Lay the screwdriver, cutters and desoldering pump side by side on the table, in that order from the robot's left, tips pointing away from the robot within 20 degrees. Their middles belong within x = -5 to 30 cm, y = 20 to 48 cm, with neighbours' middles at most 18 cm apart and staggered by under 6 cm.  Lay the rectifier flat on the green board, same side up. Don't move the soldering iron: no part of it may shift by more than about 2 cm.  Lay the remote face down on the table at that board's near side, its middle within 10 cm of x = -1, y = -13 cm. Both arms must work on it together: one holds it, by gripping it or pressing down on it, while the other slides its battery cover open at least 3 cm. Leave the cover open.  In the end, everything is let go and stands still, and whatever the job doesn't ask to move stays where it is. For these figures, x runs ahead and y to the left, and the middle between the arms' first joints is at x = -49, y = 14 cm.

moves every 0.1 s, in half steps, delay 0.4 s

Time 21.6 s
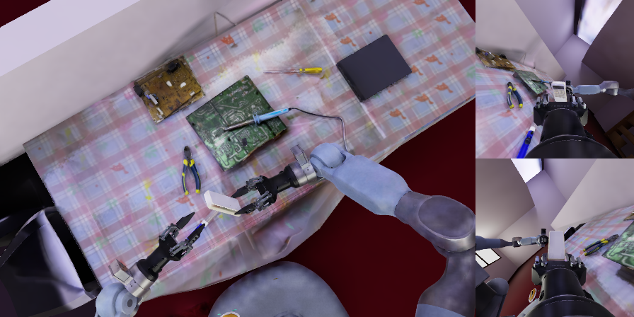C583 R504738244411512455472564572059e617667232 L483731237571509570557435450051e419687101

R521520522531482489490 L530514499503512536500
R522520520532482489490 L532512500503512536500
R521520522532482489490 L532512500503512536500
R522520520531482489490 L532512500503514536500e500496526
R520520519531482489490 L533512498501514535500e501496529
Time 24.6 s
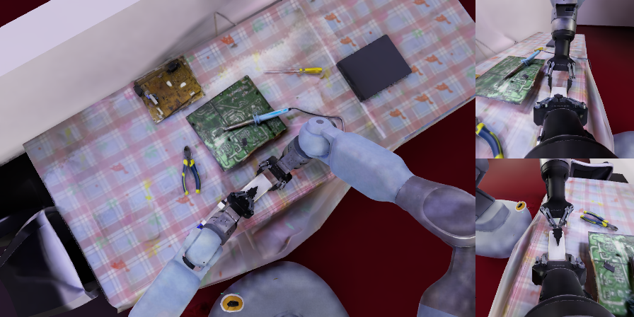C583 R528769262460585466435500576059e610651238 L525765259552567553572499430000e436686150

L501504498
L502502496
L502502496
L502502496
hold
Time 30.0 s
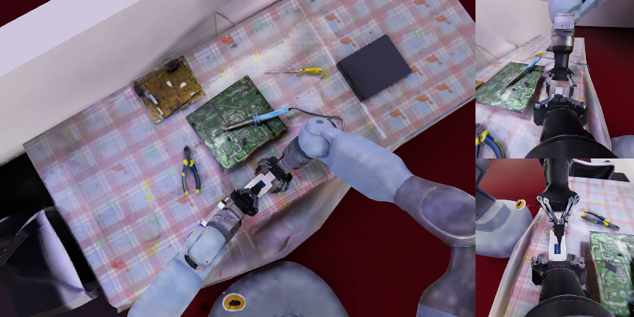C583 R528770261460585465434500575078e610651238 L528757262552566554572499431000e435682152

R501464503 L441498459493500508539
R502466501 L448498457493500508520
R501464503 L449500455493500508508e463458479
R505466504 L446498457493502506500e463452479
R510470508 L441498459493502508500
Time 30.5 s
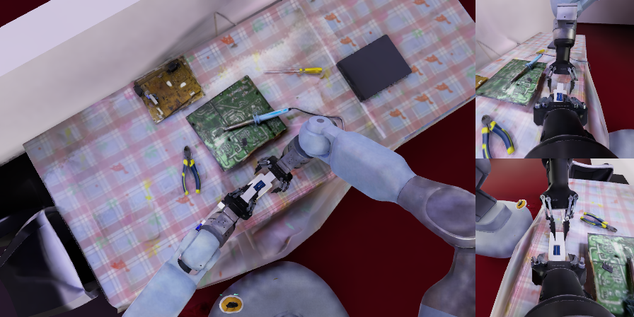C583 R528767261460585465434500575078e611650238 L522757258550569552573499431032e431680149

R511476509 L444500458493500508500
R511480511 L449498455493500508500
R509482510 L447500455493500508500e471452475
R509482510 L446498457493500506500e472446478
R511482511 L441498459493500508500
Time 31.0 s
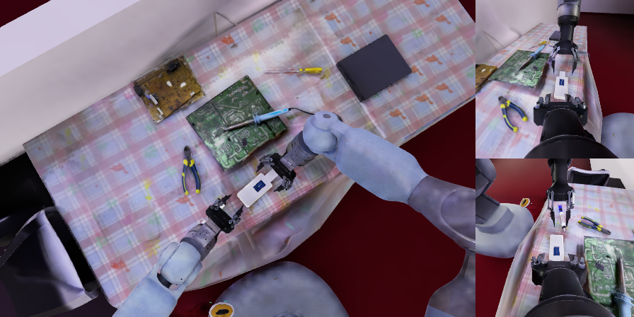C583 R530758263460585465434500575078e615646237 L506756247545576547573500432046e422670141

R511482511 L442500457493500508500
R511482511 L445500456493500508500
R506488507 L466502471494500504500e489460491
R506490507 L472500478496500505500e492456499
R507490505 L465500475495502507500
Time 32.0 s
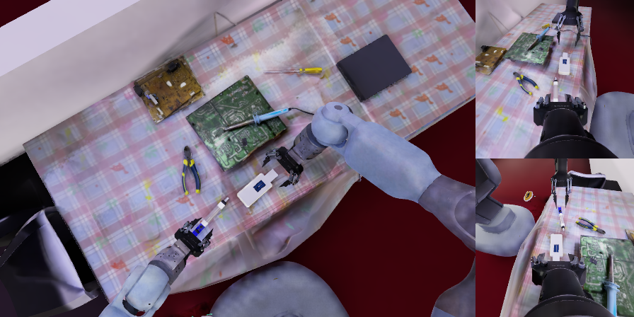C583 R533752266461585465434500575078e617644236 L484755230537584540574499432046e413653131

L482502486
L486502486
L486502488497500501500e500472504
L487502488e503466510
L484500491498500504500
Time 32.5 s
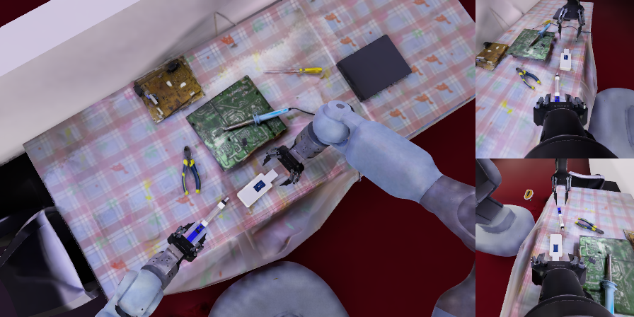C583 R533751266460585465434500575078e618644235 L480755227535585538574500432046e412646130

L490504492
L495504496
L497502497
L499502497
L499502497
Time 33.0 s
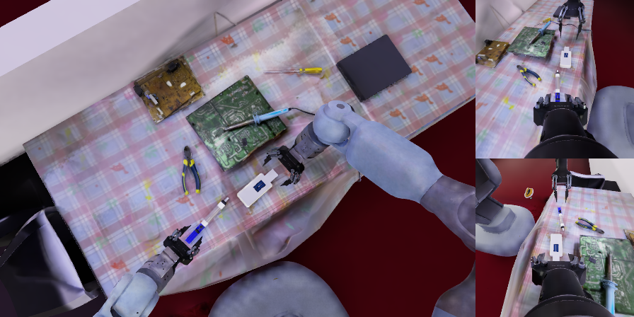C583 R534751266460585465434500575078e618644235 L477755225535586537574500432046e412643130

L499504497
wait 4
L512518513
L525536528
L533544531
L525538530e523516550
L517528522e518504540
L507524514
L505522513
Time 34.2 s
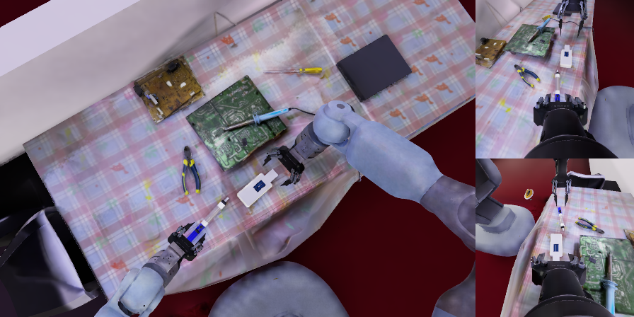C583 R534751266460585465434500575078e618644235 L480759228534586537574500432046e413645135

L507522509
L506518507
L504514506
L504514506e510498517
L504514506e510496519
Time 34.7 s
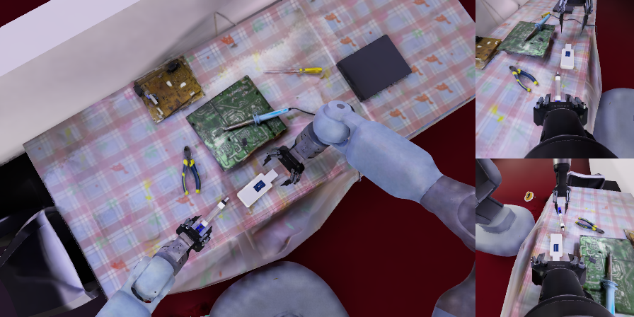C583 R534751266460585465434500575078e618644235 L484767232534586537574500432046e418648143

L500514506
L500510506
L501508503500500500460
L502504501500502500460
L499502502500500500465
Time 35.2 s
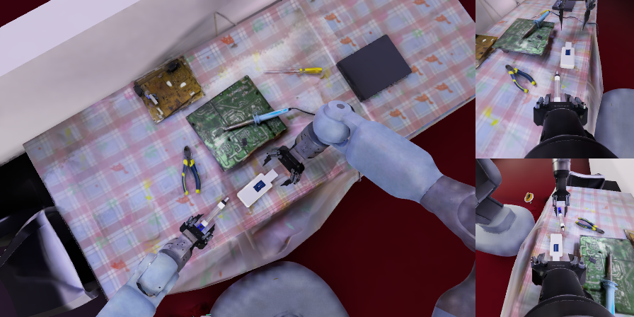C583 R534751266460585465434500575078e618644235 L486770234534586537574500432046e419649146

L500500500500500500482
L500500500500500500482
L500500500500500500482
hold
hold
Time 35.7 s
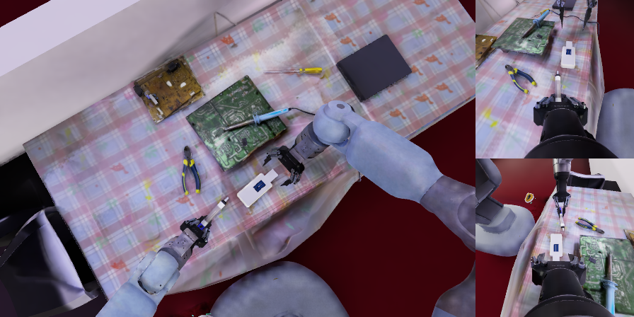C583 R534751266460585465434500575078e619644235 L486771234534586537573500432019e420648146

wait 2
R510500519501512503508 L498470499
R520502536503522503508 L497440501500496500490
R525504540503524503505 L500426506
R524502547502526505500 L491450507503484499490
R529502557502532505500 L478476502501470498490
R538504565504534506500 L476490496501468498490
R535504562504534506500 L478496495501468498490e493498486
R535506562502534505500 L477496497500466500490e497496492
R533504561502534505500 L474498496500468500490
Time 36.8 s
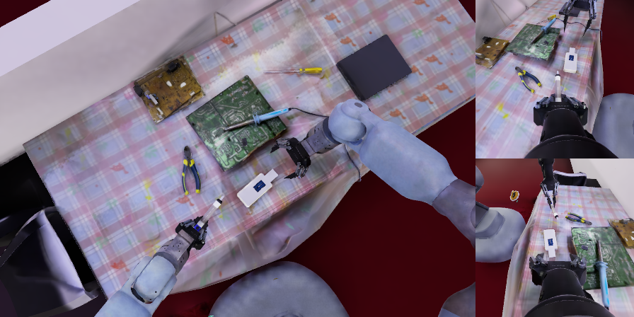C583 R539751276452584476450496587085e624645233 L482761234530587540580500440019e417644143

R534504564504536506500e526514483 L477496499501468498490
R537504563504536506500e525516482 L475498498501466498490
R536504560504534506500 L478496500501468498490
R533504561504534506500 L477496497501468498490
R535504562502534505500 L475496498501466498490
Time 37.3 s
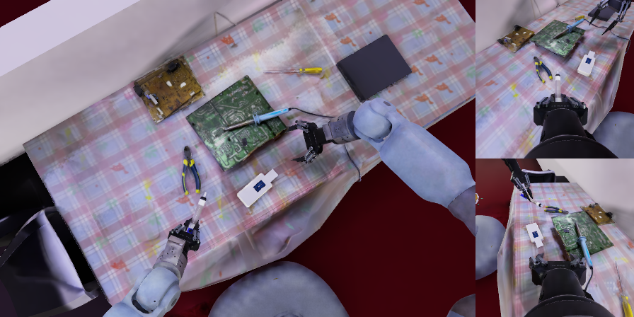C583 R548752293442581497483491598085e631647228 L473761233515587547596500470019e415646138

R538506561502534505500 L475498498501466498490
R537504563504534506500 L476498501502468501490
R538506561504534506500 L477498499502468501490
R535504562502534505500 L478498500501466498490
R536504560502534505500 L477498499501466498490
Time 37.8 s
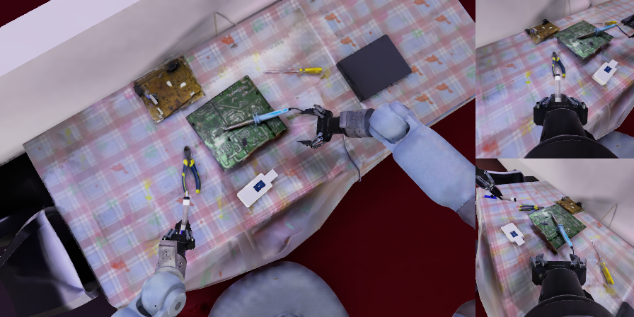C583 R556753307440578516511489599085e635649225 L467760232501587550600500498019e414650136

R535504562504534506500 L473496502501466498490
R536506560504534506500 L471498501501466498490
R536506560502534505500 L472504504502468501490e507534503
R532504560502532505500e494524500 L474512500500468500490e509538504
R529504557502530505500e493526501 L487526499501480498490
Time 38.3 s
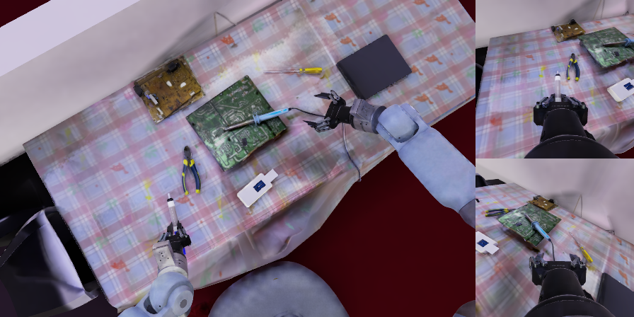C583 R565754323444574536542487590085e636651224 L459760231486587548596500529019e415655137

R526504547502526505500 L494528504501492498490
R520504536503520503500 L497528501
R511502522502512501500 L497516501502498501490
R506502517501510503500 L499512502
R507500520501510503500 L501512503
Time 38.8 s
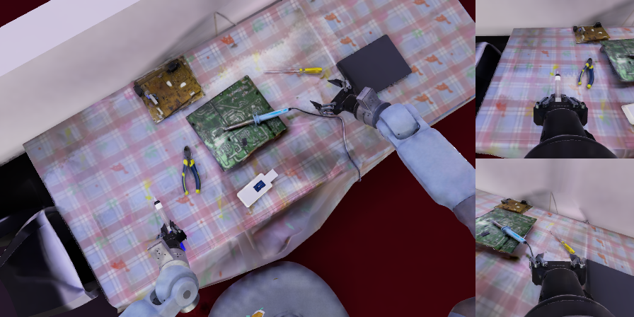C583 R574755338453571553566488574085e635655224 L453764231475587543586500550019e417661138

R510502519502510501500 L499514502
R508502518502510501500 L499512502
R505502515499508502500 L499510502
R504502512499506502500 L501508503
R507500516501508503500 L501508503
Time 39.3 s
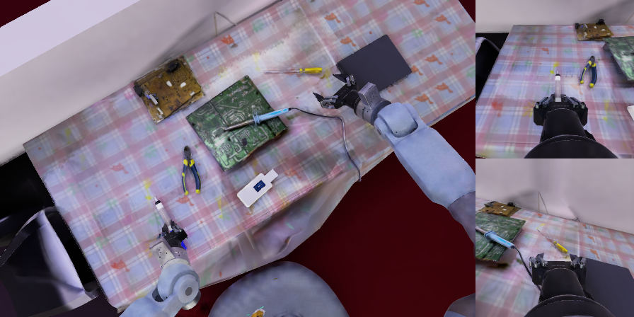C583 R578755344459569560575488565085e634657225 L453768231474586543586500551019e418664139

R505502513502508501500 L501508503
R499500508 L499504502
R497500503
R496500500
hold
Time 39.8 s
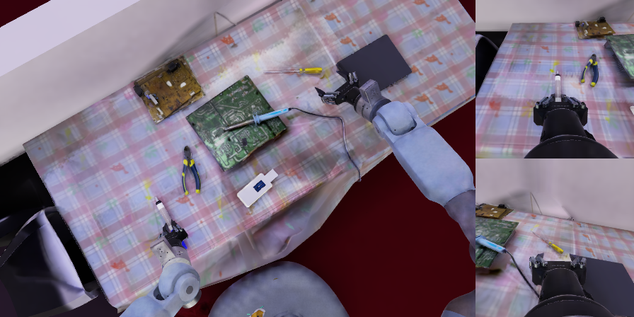C583 R580756347462568563579489560085e633658226 L453770231475586543586500551019e419665139

hold
hold
L500500500500500500516
L500500500500500500516
L500500500500500500515
L500500500500500500505
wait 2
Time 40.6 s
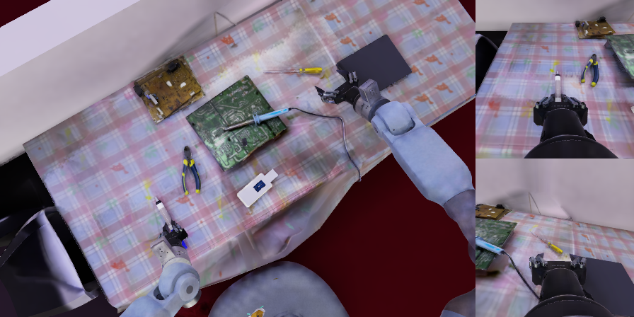C583 R579756347463568563580489559085e632658226 L453771231475586544586500551024e419665139

hold
L502456505500504500500
L503412508500506500500
L507418531506520500500
L515456543508534501500e488484482
L512486535507536503500e492496482
L513490538508534501500
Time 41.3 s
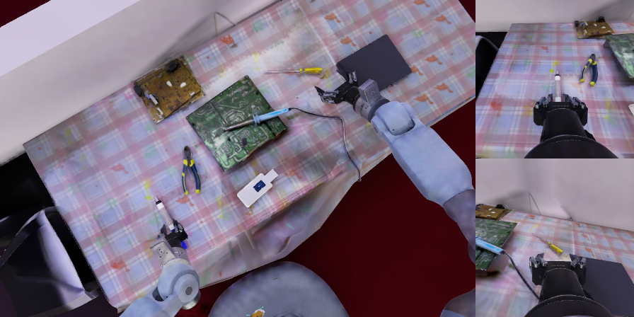C583 R579756347463568563580489559085e632659226 L453764231475587543587500549033e418663138

L511492537506534500500
L506488539506534502500
L501490535506532502500
L501492530506526502500
L497494523504520502500
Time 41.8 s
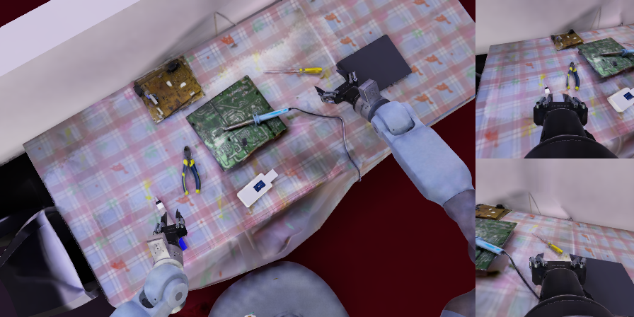C583 R579756347463568563580489559085e632659226 L458757241490583555598498522033e415658136

L497496514502512501500e499500497
L497496512502510501500e500500500
L503496514502510501500
L501496513504510502500
L502494516504512502500
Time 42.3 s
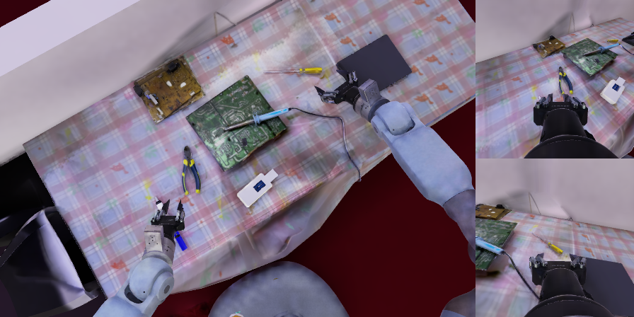C583 R579756347463568563580489559085e632659226 L460755249503580559600499496033e415654136

L501496513502512501500
L498496514502510501500
L497498507
L496500500
hold
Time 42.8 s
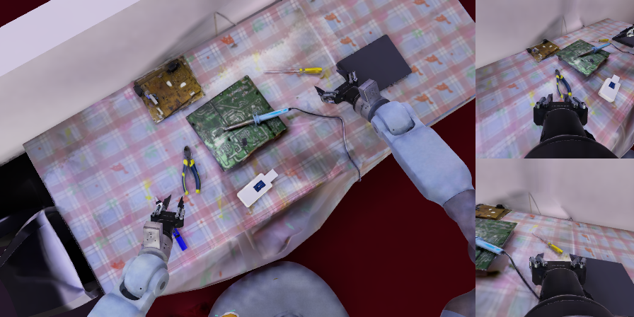C583 R579756347463568563580489559085e632659226 L462755252509579561599499486033e415654136

hold
R490512513 L502512520
R481526527500496500500 L507524542
R476534531 L511534552500502500500
R492536536 L508532555
R496532531501500498500 L506532550
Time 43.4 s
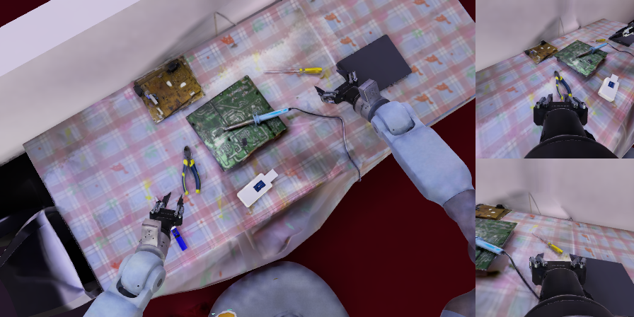C583 R579756348463568563580489559085e631659226 L461754254511579561599499483033e416653138

R498528525 L504530543
R508520518 L501524529
R507516514 L501522520
R504516512 L501522513
R500516511 L503522510
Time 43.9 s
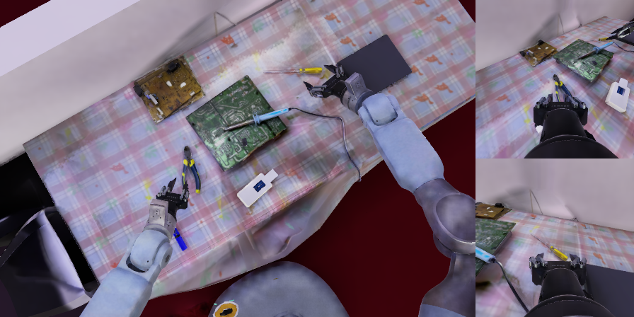C583 R571763355460567562578490562085e618666232 L464762266512579561598499482033e422658148

R503512508 L501518507
R506508507 L500516504
R503510508 L501516503
R501510509 L501518503
R503510508 L503518503
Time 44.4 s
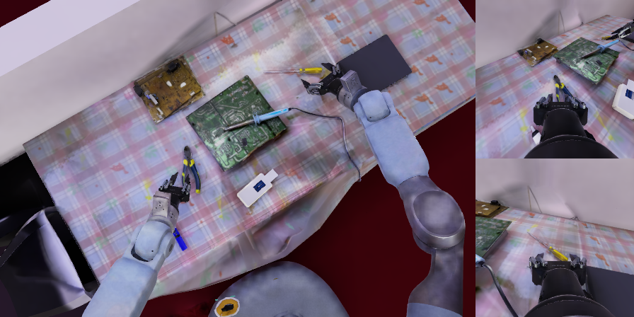C583 R570767358461568562578489561085e610671233 L464767270511579561598499482033e426662152

R508508507 L501514503
R507506503498500499460 L502510501500502500467
R506502502498500499460 L502506501500502500467
R510500502501502498460 L501504498500500500477
R506502500500500500460 L501502498500500500489
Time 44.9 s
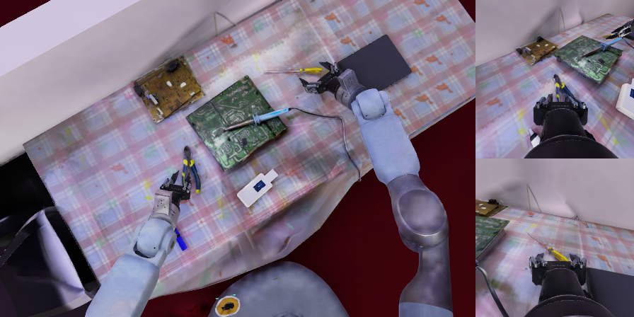C583 R570769360461568562578489561085e604674234 L465770271511579561598499482033e427663154

R502504496500498500460 L501502498500500500489
R504506495499500497468 L501502498500500500489
R505508493498500499481
R504508495498500499481
R503508497498500499481
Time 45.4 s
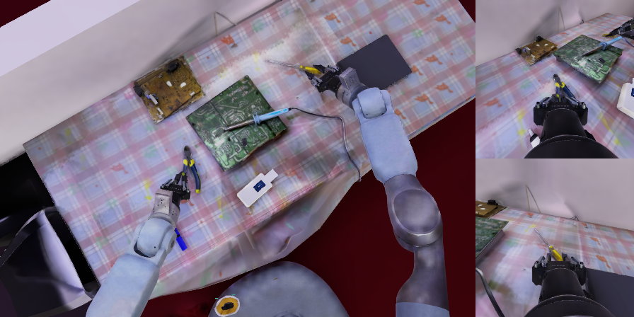C583 R570769361460567562578489561027e603675234 L465770271512578561598500481012e428664154

R503506497
R503506497
R503506497
R503506497
R503506497
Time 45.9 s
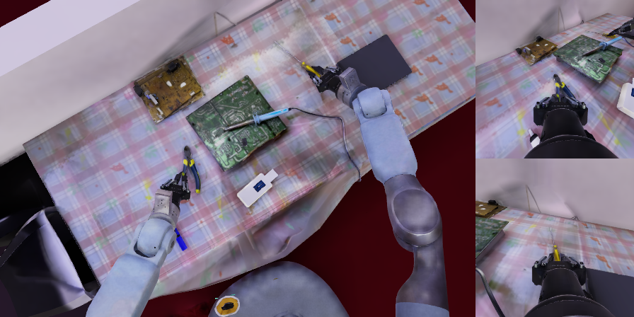C583 R570769360460567562578490562020e604674234 L465770271512578561598500482012e427663154

R503506497
R503506497
R503506497
R503506497
R503506497
R503506497
R503506497
R503506497
R502460494 L501468498
R500414494 L500434496
R483392489 L493430497503496499490
R452408480501496507490 L487440499504494500490
R452436474498496506490 L487464488503494499490
R457442472498498506490 L486472481504494500490
R455446467500500506490 L479476476504490500490
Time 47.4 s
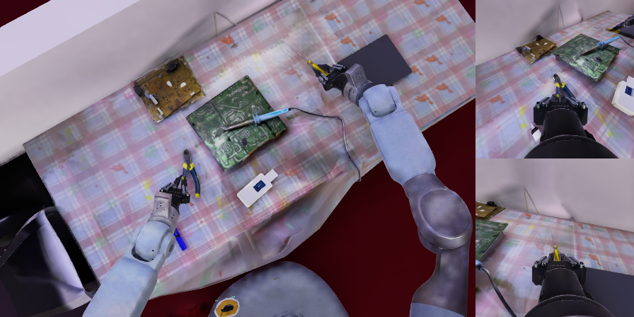C583 R573757359463569562579488560020e615666233 L464764268511579560598500483012e425661151

R445458456499500508490 L478482469503490499490
R440470452496498509490 L479484468504490500490
R441478450496498509490e526502483 L477486467504490500490
R446480452497500507490e524504484 L480488464503490499490
R446486448497500507490 L479488466503490499490
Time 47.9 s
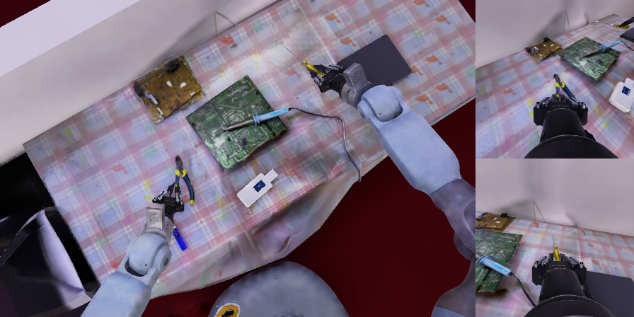C583 R565747351461570560579492560020e626657230 L460762261507580560599500489012e420658145

R443486449497500507490 L479488466503490499490
R445486450497500507490 L478488465503488499490
R445486450497500507490 L478488465503488499490e484508455
R448486448497500507490 L478490463503490499490e487510453
R448486448497500507490 L478488465503490499490
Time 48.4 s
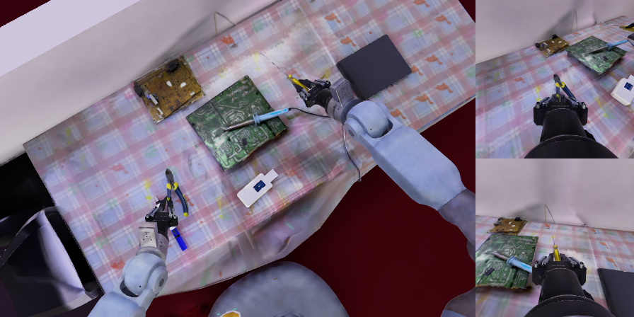C583 R552745338458570558580499560020e632656227 L454761250501579561600500498012e415658135

R449486451497500507490 L476486469504490500490
R447486450497500507490 L478484469504490500490
R449484451497502507490 L477488467503490499490
R447484450497502507490 L476490464503488499490
R447484450497500507490 L474490463502488501490
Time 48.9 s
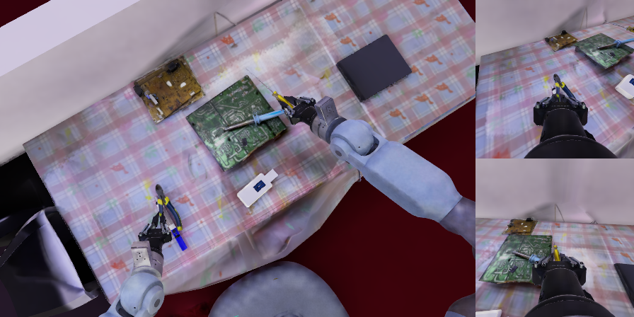C583 R540745325455571555580505559020e634656225 L448762238496580560600500507012e411659124

R447486450497500507490 L476490462502490501490
R444486451497500507490e496518498 L477492467504490500490e495506455
R443486449496500509490e496520498 L475496466503490499490e497510455
R446486448496500509490 L480506475503490499490
R447488450497500507490 L484510487504492502490
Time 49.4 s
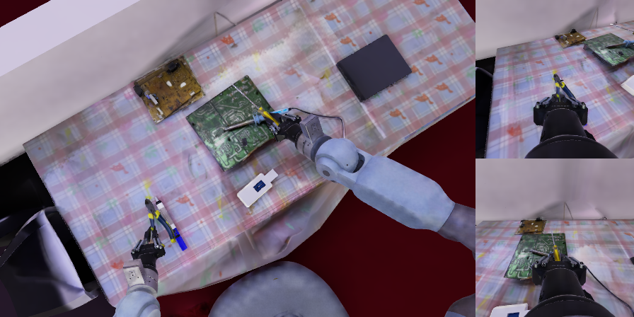C583 R529744312453571553581510558020e634657225 L442761227490580560599500516012e409658114

R447486455497500507490 L491516496
R456486460497502507490 L493518501
R466486471 L493514508
R478488485 L494504510
R480488490498500504490 L494500510
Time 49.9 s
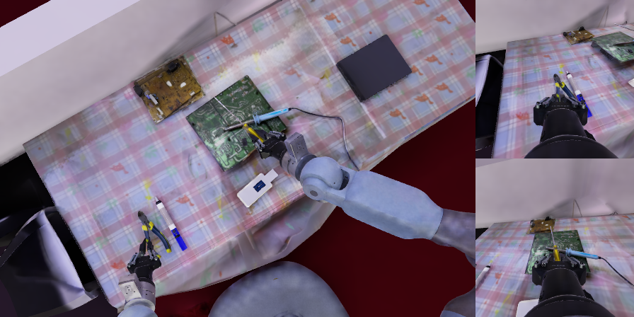C583 R517743298450571550581516557020e633661225 L437765218486579559597500523012e409660107

R482488491 L495500513
R479488487 L495500511
R480488490 L495498511
R483490493498500504490 L495498513
R485490494 L495500511
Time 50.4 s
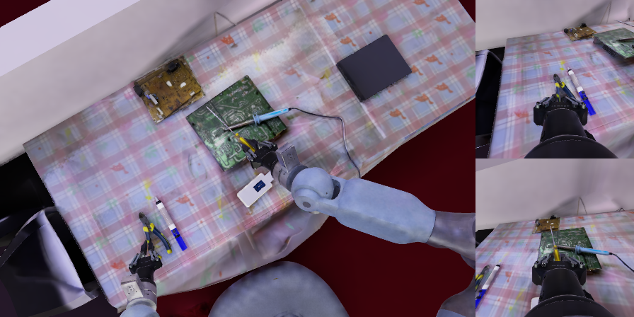C583 R511743292449571549581519556020e631662226 L437769217486580559597500524012e409662107

R487488495 L496500509
R485488494500502504490e499512497 L495502507
R488488497e499510497 L495502507
R493492501 L496502505
R496490505 L495502502
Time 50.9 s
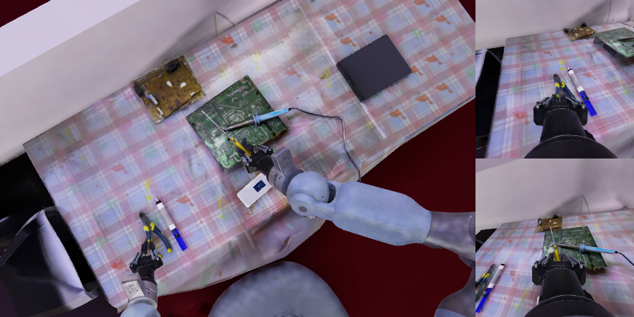C583 R508743289449571548580520556020e630663226 L437770218486579560597500524012e409663108

R496490505 L495502502
R498490506 L495502502
R497490507 L495502502
R498492506 L495502502
R498494504 L495502502
L495502502
L495502502
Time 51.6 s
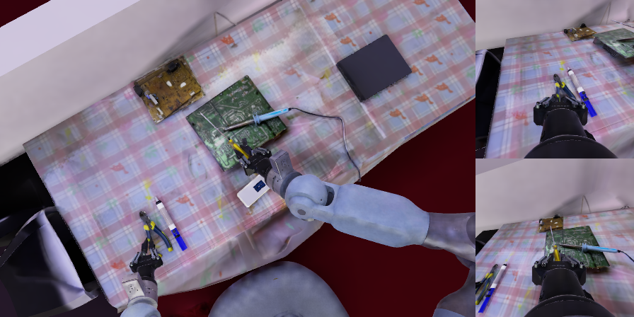C583 R507742287448570548580522555020e630664226 L437770219486579560597500524012e409663108

L495502502
L495502502
L495502502
L495502502500500500515
L495502502500500500515
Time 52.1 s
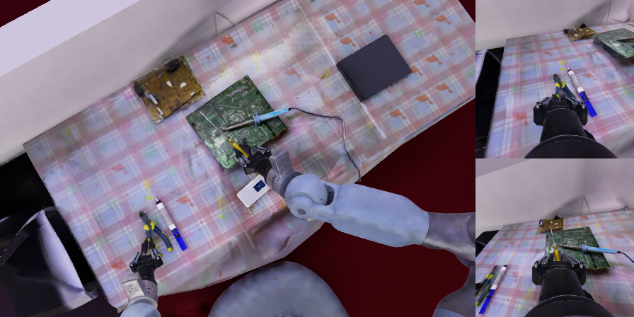C583 R507741288448570549580522555020e630664226 L437770219486579560597500524012e409663108

L495502502500498500513
L497494507502498501505
L498494506
L498494506
L498496504
R488504487 L498466504
R476506475497500503490 L497438501
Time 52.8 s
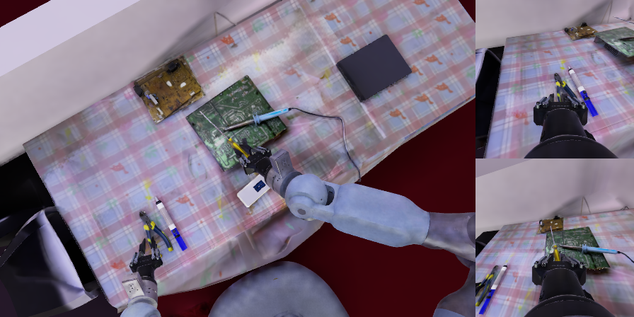C583 R507741288448570549580522555020e630664226 L437771218485579560597500524026e409662108

R466510460496498505490 L498418504
R479508472 L501442503
R477508471497500501490 L495444496503498499500
R472508467 L486440486e498486458
R467510459497498503490 L480426485502496501500e498484452
R478508469 L490448492
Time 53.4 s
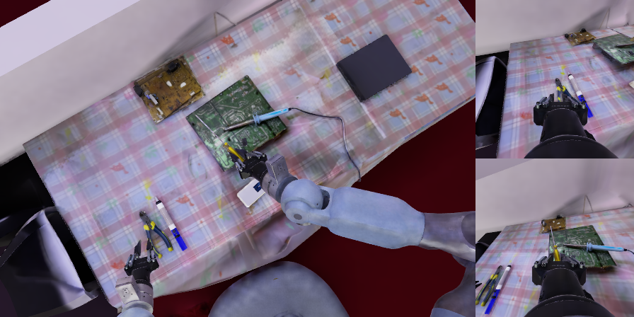C583 R503742284446569548580524555020e628666227 L436759219485579560597500524026e408658103

R474512463495500502490 L486454486503494499500
R459512451494500504490 L473450476502492501500
R448514438494500504490 L461444469504490502500
R451514441494500504490e468542500 L462448467504490502500
R450516438494498504490e469544496 L456456460504488502500
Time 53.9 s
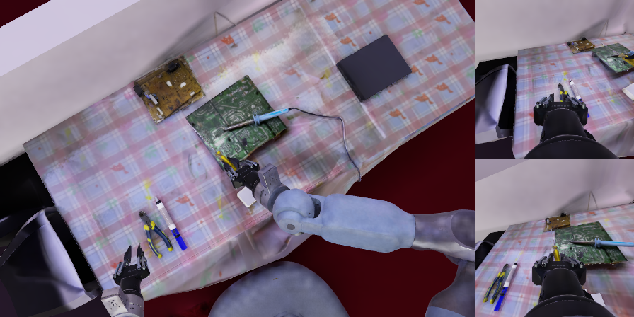C583 R497743278446569547580527553020e624669228 L432746215483578560596499528026e408654094

R452514442496500505490 L456458460504488502500
R452512442496500505490 L454462460502486501500
R453512440494500504490 L455460462502486501500
R453514440494500504490 L453460461504488502500
R451514439494500504490 L454460460504488502500
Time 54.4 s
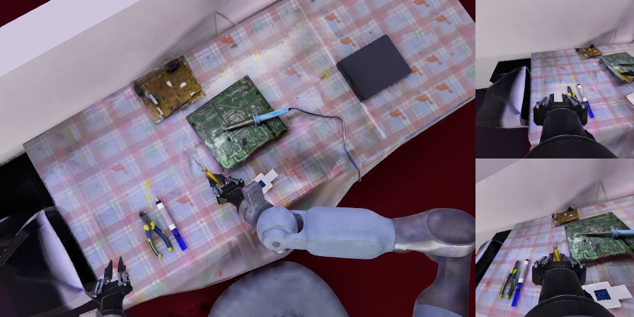C583 R485746264443569545580533551020e617677228 L421734206476576560593500538026e409649081

R452516442494500504490 L454462460504488502500
R454514443496498505490e462542487 L456460460504488502500
R456516443496500505490e463544485 L475476477503492499500
R454516443494500504490 L495490496
R452512444494500504490 L504498502
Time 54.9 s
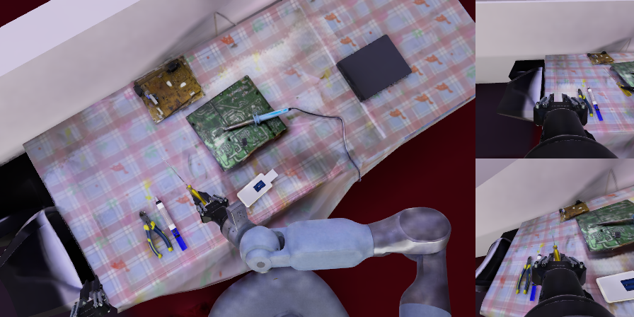C583 R474748252441568543579538549020e608684228 L410726196469575558588500547026e413645069

R455514447494500504490
R456516443494500504490
R455516445497502503490e458540476
R454516443496500505490e456542471
R454516443494500504490
